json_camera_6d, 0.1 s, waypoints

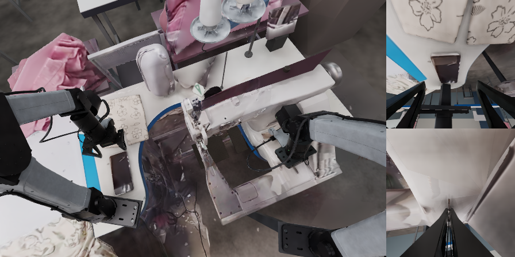R 350 116 630, 30 51 81, 88 -47 -4, 6. L -304 84 662, 16 66 73, 96 -29 4, 93. Camera 712, -7 -34 -94
{"right": {"position": [0.350, 0.116, 0.630], "rotation": [-0.361, -0.723, 0.589, 0.882, -0.470, -0.036], "gripper": 0.006}, "left": {"position": [-0.304, 0.084, 0.662], "rotation": [-0.237, -0.692, 0.682, 0.958, -0.285, 0.043], "gripper": 0.093}}

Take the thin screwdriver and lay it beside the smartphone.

{"right": {"position": [0.345, 0.122, 0.604], "rotation": [-0.362, -0.731, 0.578, 0.886, -0.463, -0.031], "gripper": 0.000}, "left": {"position": [-0.304, 0.084, 0.662], "rotation": [-0.236, -0.691, 0.683, 0.957, -0.287, 0.040], "gripper": 0.051}}
